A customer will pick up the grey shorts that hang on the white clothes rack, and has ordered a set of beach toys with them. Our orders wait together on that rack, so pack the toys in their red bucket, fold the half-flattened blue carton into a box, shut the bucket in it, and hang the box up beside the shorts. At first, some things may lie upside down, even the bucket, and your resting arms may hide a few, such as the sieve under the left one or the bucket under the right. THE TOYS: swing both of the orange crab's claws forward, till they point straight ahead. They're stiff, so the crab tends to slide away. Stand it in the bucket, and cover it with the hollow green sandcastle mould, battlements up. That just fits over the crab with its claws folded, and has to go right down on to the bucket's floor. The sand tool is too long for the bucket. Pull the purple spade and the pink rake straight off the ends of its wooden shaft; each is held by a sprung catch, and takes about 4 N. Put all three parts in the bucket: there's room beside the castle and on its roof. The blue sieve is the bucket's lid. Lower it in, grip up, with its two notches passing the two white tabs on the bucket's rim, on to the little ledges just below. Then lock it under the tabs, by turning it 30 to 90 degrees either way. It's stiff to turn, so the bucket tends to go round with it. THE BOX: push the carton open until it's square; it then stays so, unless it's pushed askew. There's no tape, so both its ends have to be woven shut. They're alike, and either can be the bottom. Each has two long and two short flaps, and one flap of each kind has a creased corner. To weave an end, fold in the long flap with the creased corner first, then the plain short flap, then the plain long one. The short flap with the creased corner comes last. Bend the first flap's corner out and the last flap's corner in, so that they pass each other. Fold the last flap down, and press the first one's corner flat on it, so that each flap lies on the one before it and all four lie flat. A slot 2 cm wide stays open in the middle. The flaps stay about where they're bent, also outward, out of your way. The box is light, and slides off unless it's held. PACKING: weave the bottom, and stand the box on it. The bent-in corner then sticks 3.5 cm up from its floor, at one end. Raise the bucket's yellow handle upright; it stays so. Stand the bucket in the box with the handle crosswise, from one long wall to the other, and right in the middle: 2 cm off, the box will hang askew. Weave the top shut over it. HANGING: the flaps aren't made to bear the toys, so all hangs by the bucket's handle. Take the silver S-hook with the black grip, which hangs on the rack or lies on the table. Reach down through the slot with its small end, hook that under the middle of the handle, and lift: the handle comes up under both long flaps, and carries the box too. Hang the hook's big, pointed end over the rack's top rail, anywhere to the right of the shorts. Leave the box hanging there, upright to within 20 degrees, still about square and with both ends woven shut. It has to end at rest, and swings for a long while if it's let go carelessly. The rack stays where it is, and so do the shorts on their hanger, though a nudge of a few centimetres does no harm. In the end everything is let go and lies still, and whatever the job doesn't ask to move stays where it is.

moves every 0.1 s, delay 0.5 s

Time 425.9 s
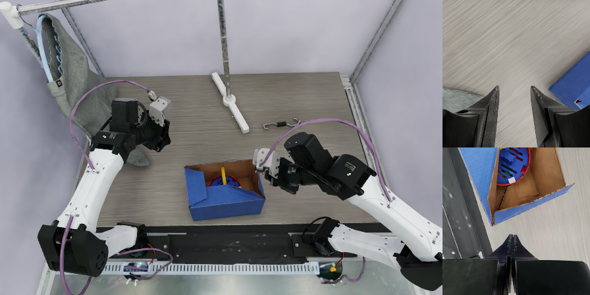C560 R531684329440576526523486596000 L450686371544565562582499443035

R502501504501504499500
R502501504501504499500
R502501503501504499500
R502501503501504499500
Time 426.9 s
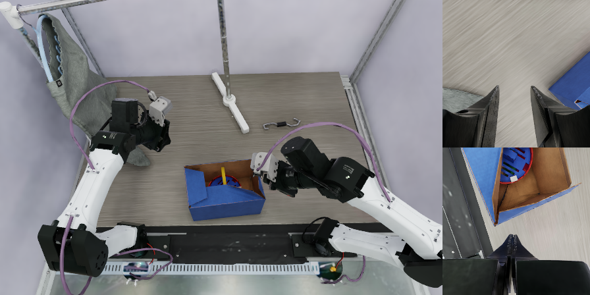C560 R530685328441576527524485596000 L450686371544565562582499443035

R501501502
R501501502
R501501502
R501501502
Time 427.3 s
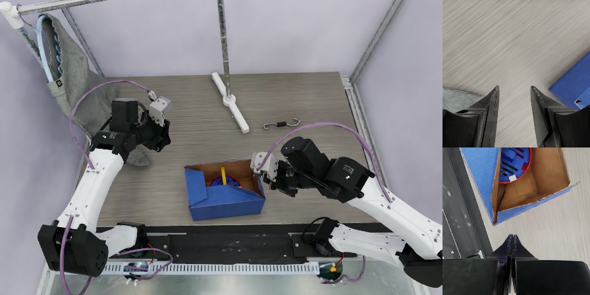C560 R531685329442576528525484596000 L450686371544565562582499443035

R500501502
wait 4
R493504502500502500500
R487506505501504501500
R483508505501503501500
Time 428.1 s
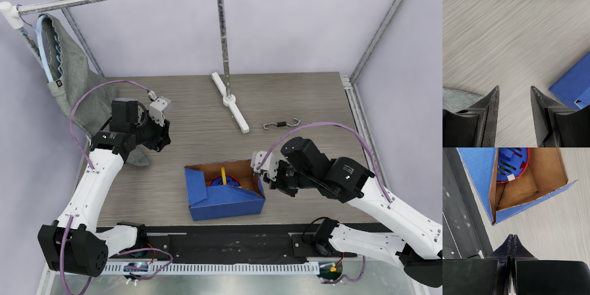C560 R531685329442576529526484595000 L450686371544565562582499443035

R482508505501503501500
R481505504501503502500
R480502503501502502500
R481504503
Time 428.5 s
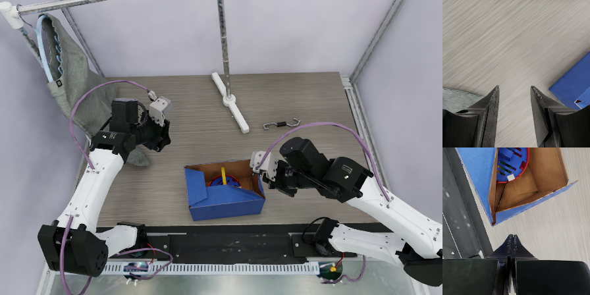C560 R530685329443577529527484595000 L450686371544565562582499443035

R482507504
R484509506501498501500
R485512507501495502500
R489513511501494501500
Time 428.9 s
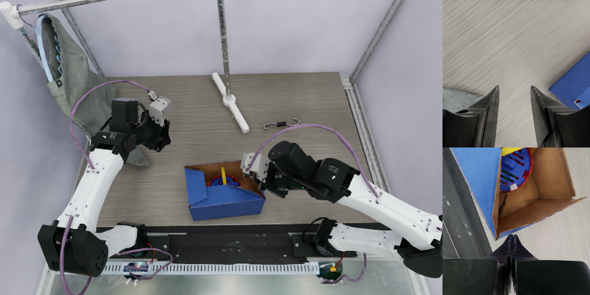C560 R525688329443577530528484595000 L450686371544565562582499443035

R493514512501494501500
R499508511501498500500
R503503507501501500500
R504491500500503499500
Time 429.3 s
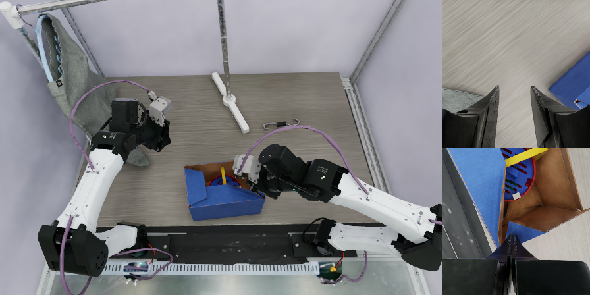C560 R520691330443577530528484595000 L450686371544565562582499443035

R505482495499505498500
R505471495500503498500
R503462496500500498500
R505463503501499499500
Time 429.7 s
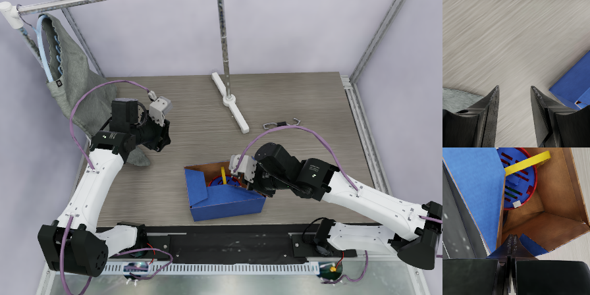C560 R518694332442577528525484596000 L450686371544565562582499443035

R509468509500499499500
R510481507
R509489504
R505495498499497499500
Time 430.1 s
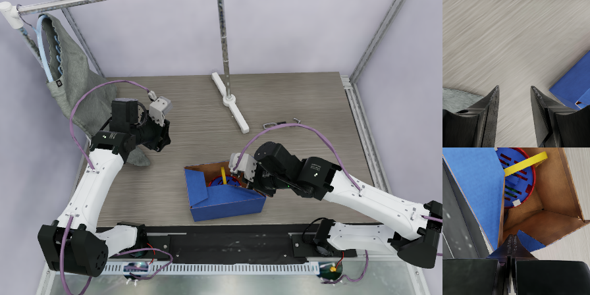C560 R518690331443577529527484595000 L450686371544565562582499443035

R503496497499497499500
R502494498
R502494498
R502494498
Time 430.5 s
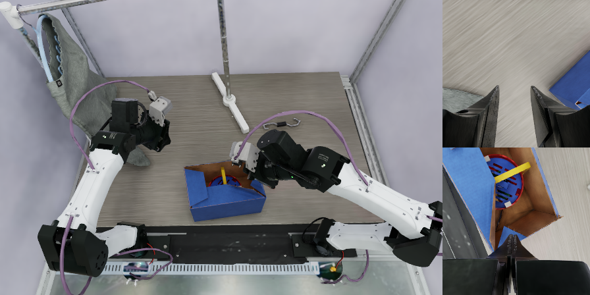C560 R518681334443576531529483594000 L450686371544565562582499443035

R502493498
R502493499
R501493499
R501493499
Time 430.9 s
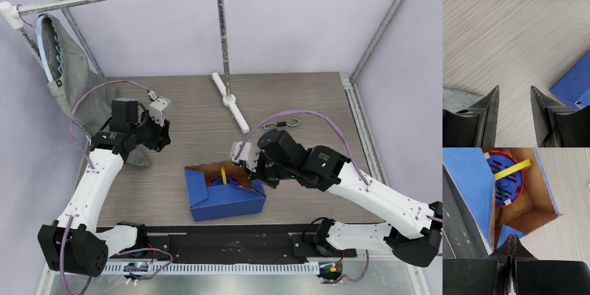C560 R519681334444577531528483594000 L450686371544565562582499443035

R501493499
R501493499
R501493499
R501494499
R501496499
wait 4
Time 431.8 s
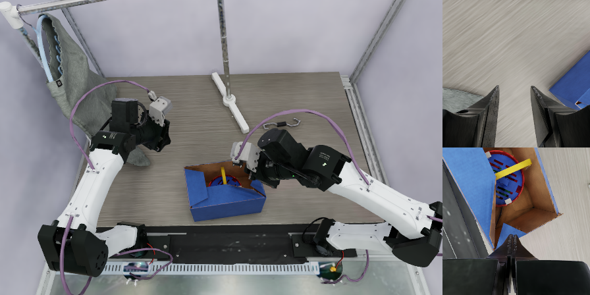C560 R519681334443577530527483595000 L450686371544565562582499443035

R489494509501498502500
R477490518502497503500
R473489522502497503500
R467492526502498503500
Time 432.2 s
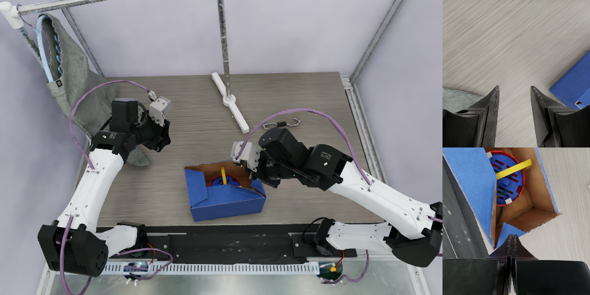C560 R519680333443577529526483595000 L450686371544565562582499443035

R465494528502499503500
R471494523503499503500
R470495526503500503500
R469495527502500503500
R473493524502500504500
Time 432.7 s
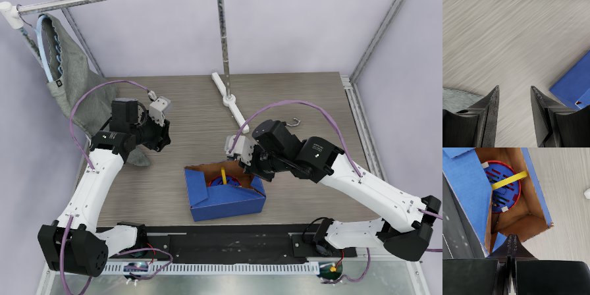C560 R514679338443577528525484596000 L450686371544565562582499443035

R470496527502500503500
R470498526
R474496521
R479512518501501502500
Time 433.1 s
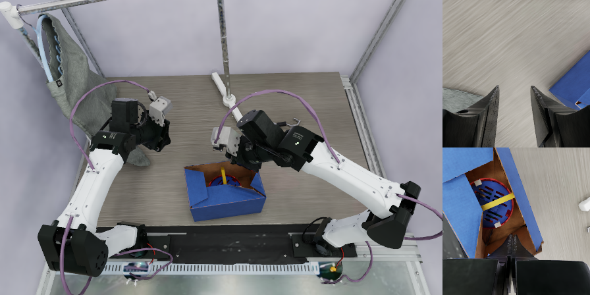C560 R505678345443577528524483596000 L450686371544565562582499443035

R485527513
R489526510500501501500
R493522507
R497512503499502499500
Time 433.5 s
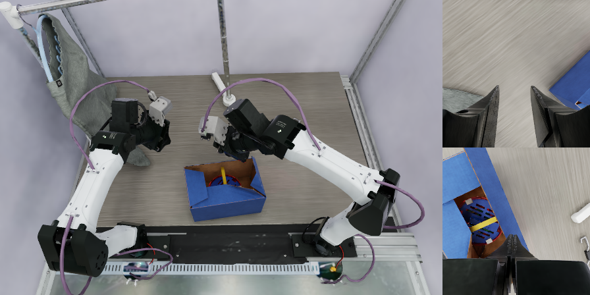C560 R498678352442577528525483595000 L450686371544565562582499443035

R500509495500504501500
R502513487501506502500
R503519480501505502500
R504517476501504502500
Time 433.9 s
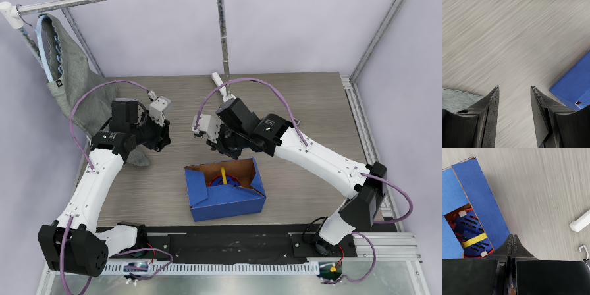C560 R494682356442576529525483595000 L450686371544565562582499443035

R502512478503503504500
R502513479502504504500
R501521482501501502500
R500526485499498501500
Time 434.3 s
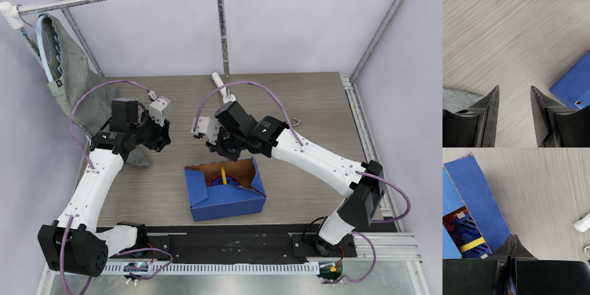C560 R494687355444578528527485595000 L450686371544565562582499443035

R500528489
R500529490
R501522490498499499500
R503517490497499498500
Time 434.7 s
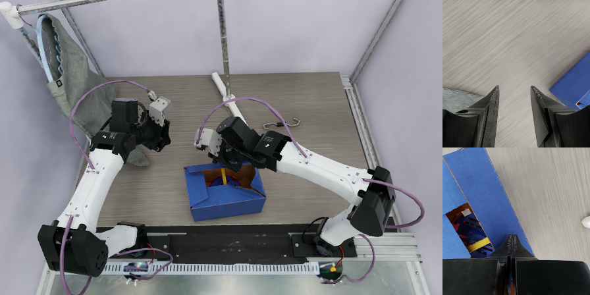C560 R495691350443576532529482594000 L450686371544565562582499443035

R511499486497499497500
R518484481497499496500
R526472476497493496500
R531462473498488498500
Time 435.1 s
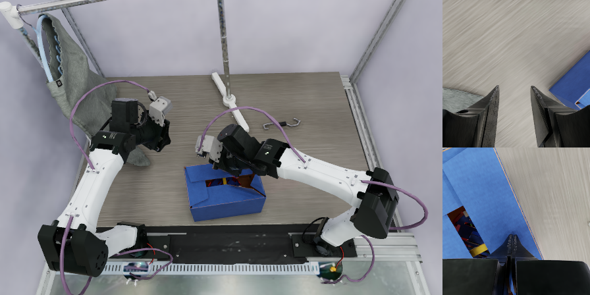C560 R495696349442575532528482594000 L450686371544565562582499443035

R532456473500484500500
R534457473500483500500
R538463480500484499500
R541470484499484498500
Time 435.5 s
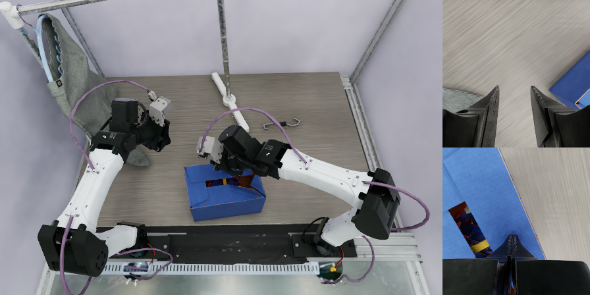C560 R497695347443576531527483595000 L450686371544565562582499443035

R544484495499484497500
R545493503498483497500
R532500501498485498500
R528507503498484499500
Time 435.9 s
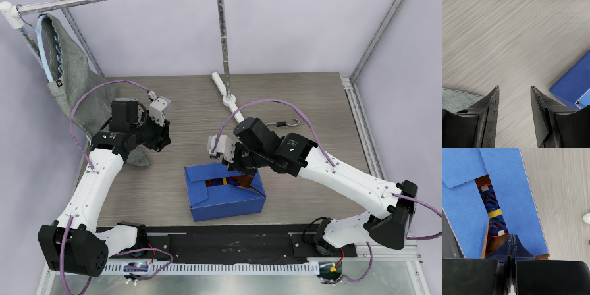C560 R505681341438575524516482597000 L450686371544565562582499443035

R526511504498482500500
R519510502498485501500
R512523504500489501500
R500534500502491502500
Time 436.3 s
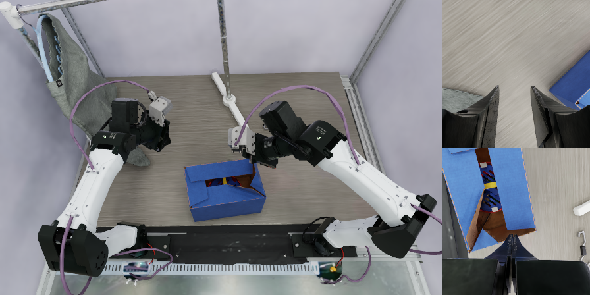C560 R518675344438576518506482598000 L450686371544565562582499443035

R497533497501493502500
R498521496500497502500
R498504498500500502500
R489506498500502502500
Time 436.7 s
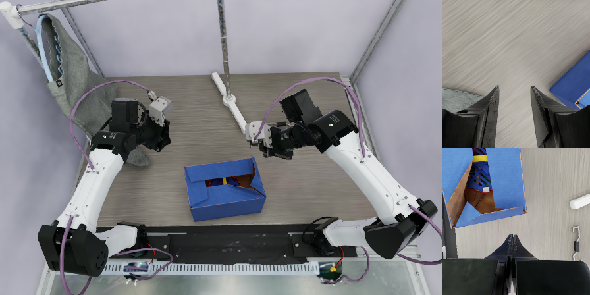C560 R527676349437576513498482598000 L450686371544565562582499443035

R480513497498504501500
R473520496498504500500
R471527494498504499500
R473531497498504499500
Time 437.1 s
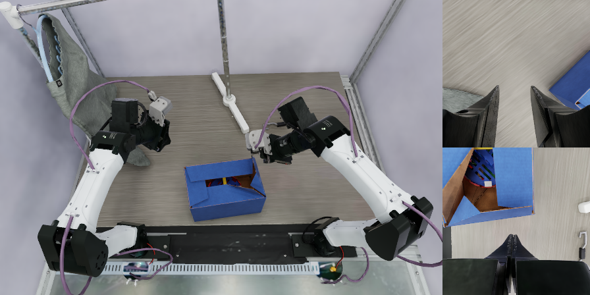C560 R527685349437577509492482598000 L450686371544565562582499443035

R474533499498505499500
R481530500499502500500
R487527499500500501500
R493527500
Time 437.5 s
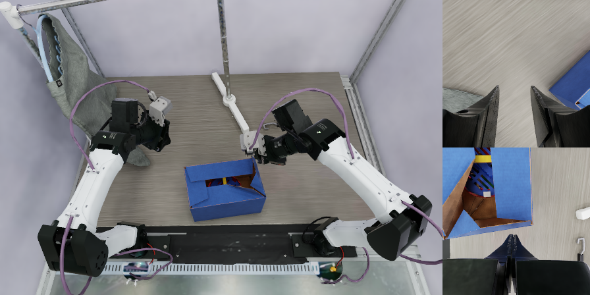C560 R522686348436576509492482598000 L450686371544565562582499443035

R496528499
R498523496
R500517494498500499500
R502502484494496497500
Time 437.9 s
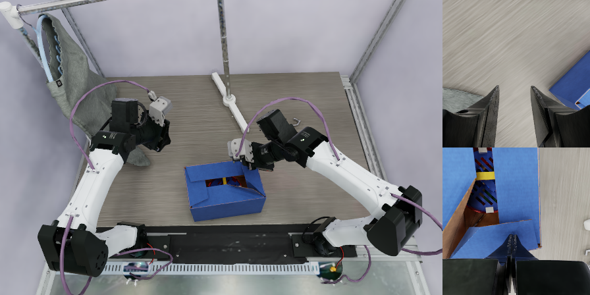C560 R515694347436576509493483598000 L450686371544565562582499443035

R503487474490492497500
R504474465486488496500
R503465459483485498500
R504465456483487498500
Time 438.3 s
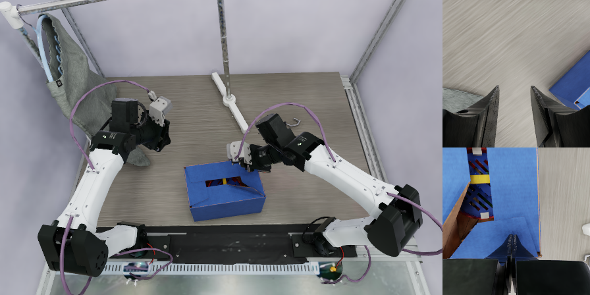C560 R514696348434574511493480598000 L450686371544565562582499443035

R507471454483490496500
R508485461486493495500
R506495470489495496500
R505505479491497496500
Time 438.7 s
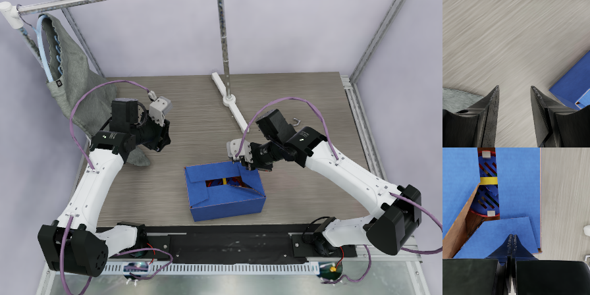C560 R514690345434575505489484598000 L450686371544565562582499443035

R503507485493498497500
R501505488494498498500
R499504489495498499500
R499504490495498499500
